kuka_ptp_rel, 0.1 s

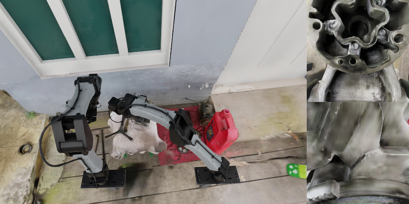R joints 60 142 135 -84 29 78, 306 93 93, 42 -25 -87, -33 -94 11, 98. L joints 3 96 81 -80 -26 -100, 276 368 151, -10 44 -89, 98 20 -1, 84. Camera -154 36 900, 56 -1 -83, -3 -100 -1

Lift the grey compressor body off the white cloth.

R: PTP_REL {A1 -0.10, A2 0.20, A3 -0.23, A4 0.27, A5 -0.04, A6 0.22}
R: GRIP(98.2)
L: GRIP(42.2)
